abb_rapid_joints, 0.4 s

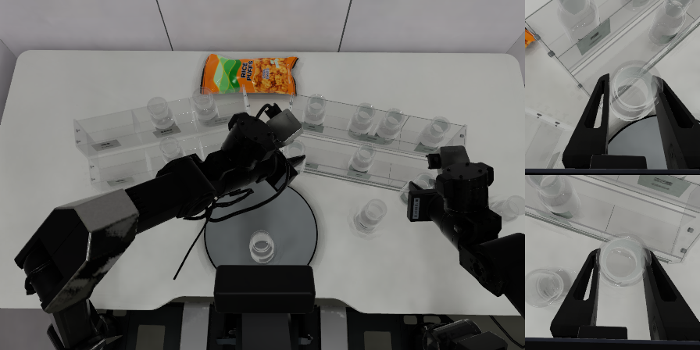R joints 18 74 -46 19 -8 8, 265 -276 134, 69 8 -72, 12 -99 0, 34. L joints -51 110 -80 5 -2 2, 320 -45 150, 49 -65 -58, -80 -61 0, 35. Camera 0 -1 865, 36 2 -93, 3 -100 -1
T_ROB_R: MoveAbsJ [18.3,73.9,-46.2,19.2,-7.6,8.1], vmax, fine, tool0;
T_ROB_R: g_MoveTo 33.8;
T_ROB_L: MoveAbsJ [-50.6,110.1,-79.7,4.7,-2.1,2.3], vmax, fine, tool0;
T_ROB_L: g_MoveTo 35.0;

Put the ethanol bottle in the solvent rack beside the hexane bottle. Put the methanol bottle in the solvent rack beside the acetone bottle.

T_ROB_R: MoveAbsJ [-0.3,83.4,-53.5,17.4,14.9,-14.8], vmax, fine, tool0;
T_ROB_R: g_MoveTo 19.7;
T_ROB_L: MoveAbsJ [-52.9,123.0,-102.9,17.1,10.1,-8.1], vmax, fine, tool0;
T_ROB_L: g_MoveTo 19.6;
